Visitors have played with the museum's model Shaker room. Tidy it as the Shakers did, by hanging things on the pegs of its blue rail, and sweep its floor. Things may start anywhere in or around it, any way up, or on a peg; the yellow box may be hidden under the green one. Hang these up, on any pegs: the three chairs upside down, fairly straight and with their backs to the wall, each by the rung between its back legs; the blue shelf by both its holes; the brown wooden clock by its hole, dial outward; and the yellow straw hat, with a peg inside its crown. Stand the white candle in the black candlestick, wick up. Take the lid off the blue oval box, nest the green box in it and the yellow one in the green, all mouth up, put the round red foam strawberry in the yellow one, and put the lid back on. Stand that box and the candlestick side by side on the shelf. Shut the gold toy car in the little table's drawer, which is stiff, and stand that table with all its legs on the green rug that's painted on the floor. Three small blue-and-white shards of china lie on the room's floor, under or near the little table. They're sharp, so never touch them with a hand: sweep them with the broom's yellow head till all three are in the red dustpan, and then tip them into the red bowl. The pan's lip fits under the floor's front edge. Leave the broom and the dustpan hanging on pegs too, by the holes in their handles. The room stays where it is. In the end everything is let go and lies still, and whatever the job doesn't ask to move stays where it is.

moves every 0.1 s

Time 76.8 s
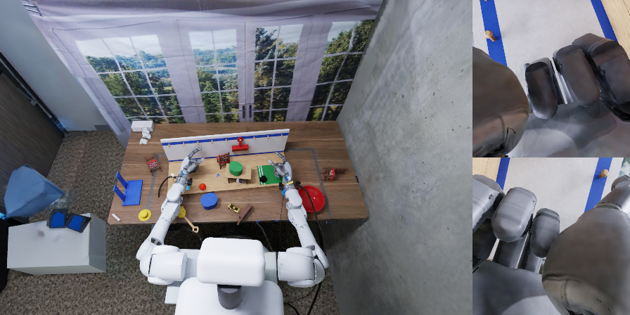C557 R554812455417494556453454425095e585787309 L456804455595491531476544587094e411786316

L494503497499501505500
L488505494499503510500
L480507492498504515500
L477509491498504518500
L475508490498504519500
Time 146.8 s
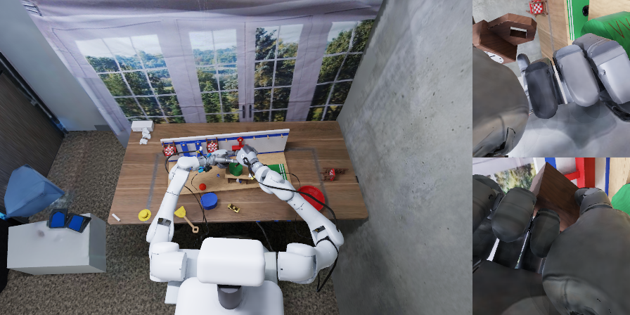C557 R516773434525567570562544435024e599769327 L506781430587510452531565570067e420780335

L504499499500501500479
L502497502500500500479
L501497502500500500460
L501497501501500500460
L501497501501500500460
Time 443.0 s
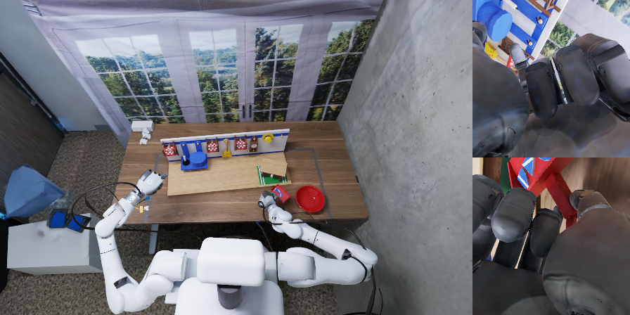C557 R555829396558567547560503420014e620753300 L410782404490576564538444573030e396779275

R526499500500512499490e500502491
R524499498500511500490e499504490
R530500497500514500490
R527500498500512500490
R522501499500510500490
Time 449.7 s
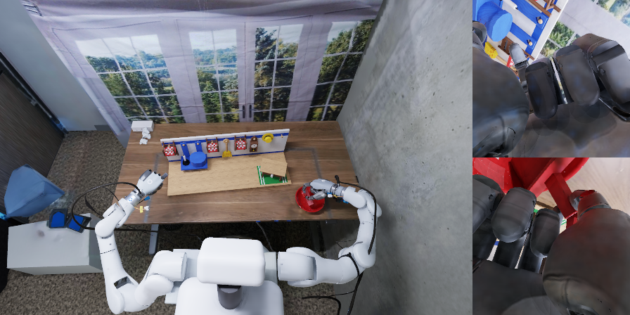C557 R596816399457590489521498402014e617756306 L410782404490576564538444573030e396779275

R500478500
R502473500
R502474499
R501485499
R501496499
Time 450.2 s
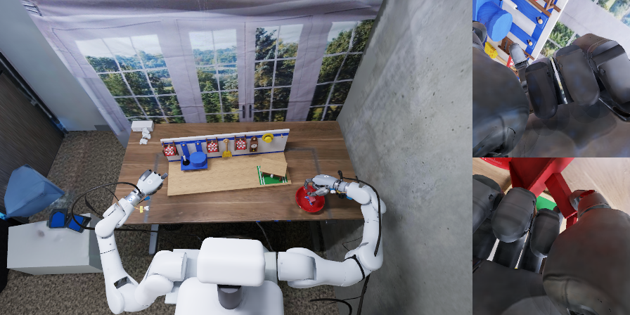C557 R596805399457590489521498402014e620750302 L410782404490576564538444573030e396779275

hold
hold
hold
R501495508501505502490
R500490516503509505490
R499490525504512506490
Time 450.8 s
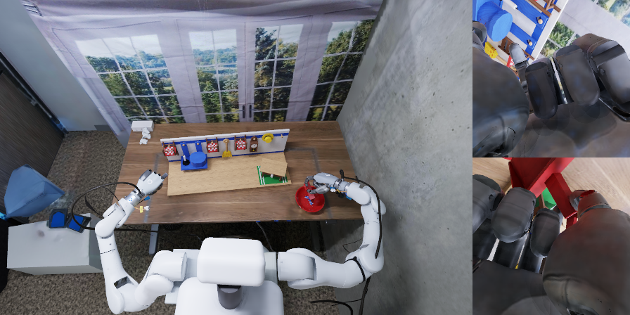C557 R597803404453588496512501401014e620751300 L410782404490576564538444574030e396779275

R498494531504514506490
R496497524503510505490
R495498524503510505490
R496498532504513505490
R496499529504511505490
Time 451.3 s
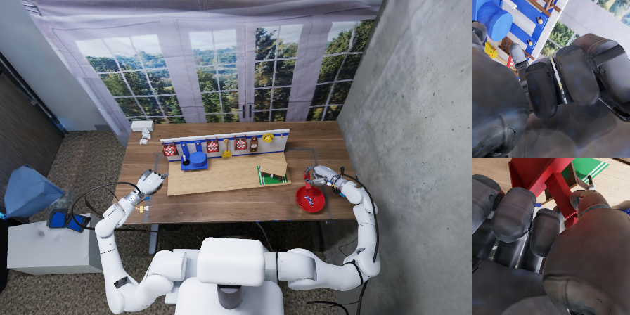C557 R596802419447584513489508401014e619755298 L410782404490576564538444574030e396779275

R495499529504511505490
R495498534504513505490
R493498528504511504490
R493498528504511504490
R493499533504513505490
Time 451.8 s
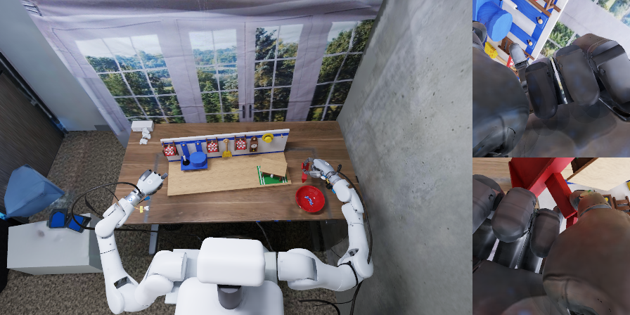C557 R596801435446578531466513407014e615761298 L410782404490576564538444574030e396779275

R493499527503510504490
R491498527504511504490
R493497533505515505490
R491498523504510504490
R489497524504511504490
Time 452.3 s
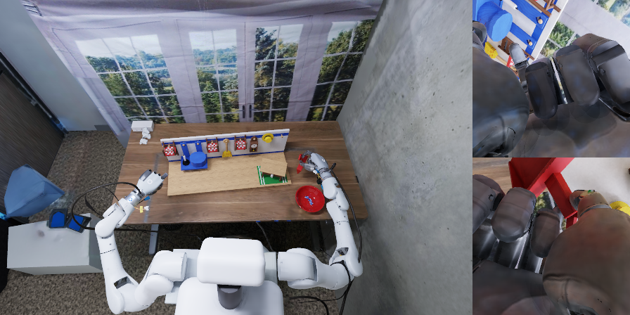C557 R595801449450573548446517418013e609769301 L410782404490576564538444574030e396779275

R491496532505516505490
R483497532505517507490
R480497530505517507490
R476498526504517507490
R472499522503517508490
